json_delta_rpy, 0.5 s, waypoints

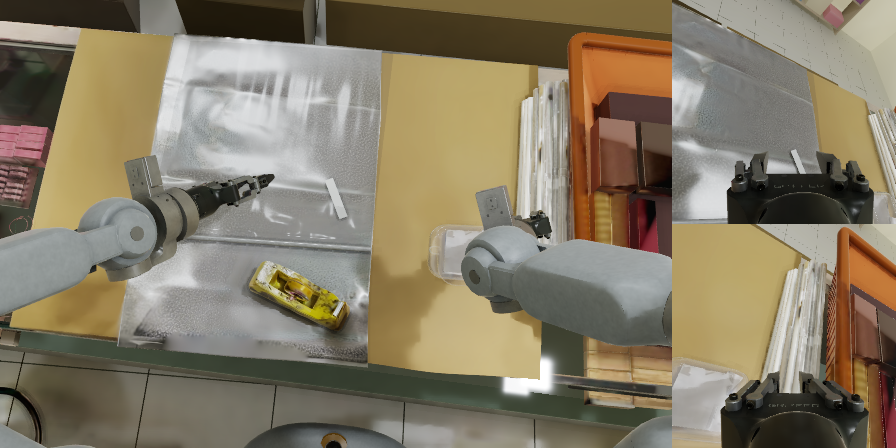R 506 -291 131, 54 -33 -77, 14 -87 48, 22. L 520 165 154, 60 -46 -65, -3 -83 56, 60. Camera 103 -9 1155, 33 3 -94, 10 -100 0

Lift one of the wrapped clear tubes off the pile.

{"right": {"position": {"x": 85.8, "y": -48.1, "z": -14.5}, "rotation": {"roll": -8.6, "pitch": -0.5, "yaw": -10.5}, "grip": 0.21}, "left": {"position": {"x": 0.0, "y": 0.0, "z": -0.1}, "rotation": {"roll": 0.0, "pitch": 0.1, "yaw": 0.0}, "grip": 0.59}}
